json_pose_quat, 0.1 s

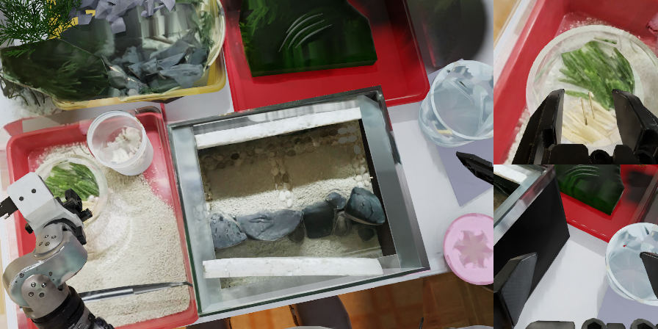R 237 -347 222, 70 40 -59, 46 -89 -6, 81. L 321 275 67, 62 20 -76, 31 -95 1, 37. Camera 138 5 843, 21 -5 -98, -23 -97 0
{"right": {"position": [0.237, -0.347, 0.222], "rotation": [0.132, -0.870, -0.198, -0.431], "gripper": 0.081}, "left": {"position": [0.321, 0.275, 0.067], "rotation": [0.051, -0.926, -0.149, -0.343], "gripper": 0.037}}

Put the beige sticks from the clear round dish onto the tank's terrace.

{"left": {"position": [0.320, 0.267, 0.063], "rotation": [0.053, -0.927, -0.156, -0.337], "gripper": 0.036}}
